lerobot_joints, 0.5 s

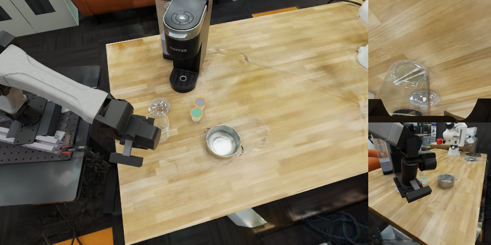R joints -20 129 98 -62 -22 84, 422 -47 89, 8 36 -93, -97 25 1, 46. Camera 542 -358 664, 3 45 -89, 100 -7 -1
{"j1.pos": -20.4, "j2.pos": 129.5, "j3.pos": 98.4, "j4.pos": -62.0, "j5.pos": -21.5, "j6.pos": 83.5, "grip.pos": 62}

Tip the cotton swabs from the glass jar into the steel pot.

{"j1.pos": -20.4, "j2.pos": 129.3, "j3.pos": 98.4, "j4.pos": -62.0, "j5.pos": -21.6, "j6.pos": 83.5, "grip.pos": 0}
